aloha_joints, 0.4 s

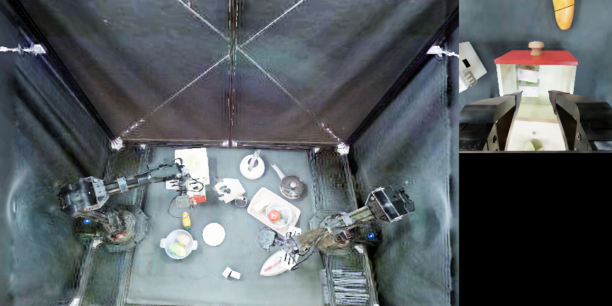R joints 22 -16 36 0 69 40, -98 -234 133, 0 -1 -100, -95 31 -1, 53. L joints 28 -5 26 -1 64 110, 154 171 133, 3 -10 -99, -12 99 -10, 30. Camera -233 6 1242, 45 0 -89, 2 -100 1
[0.494, -0.092, 0.447, -0.025, 1.116, 1.926, 0.49, 0.378, -0.286, 0.627, -0.005, 1.213, 0.704, 0.87]

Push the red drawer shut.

[0.143, -0.245, 0.674, 0.211, 0.901, 1.432, 0.14, 0.386, 0.053, 0.337, -0.007, 1.160, 0.713, 0.87]
